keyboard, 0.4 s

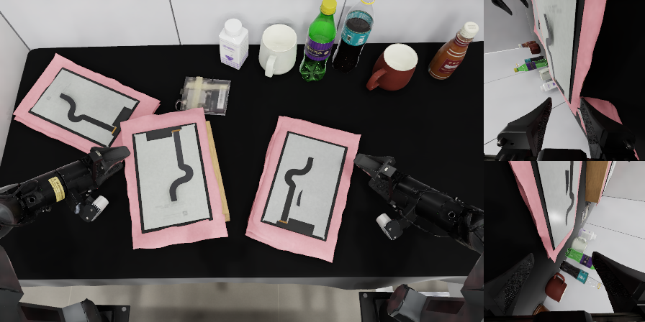R 253 774 296, -60 47 64, -50 -85 16, 100. L -262 757 320, 66 46 59, -50 86 -12, 49. Camera 857, -1 92 39, 100 1 0

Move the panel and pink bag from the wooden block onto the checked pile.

L> a1 f13
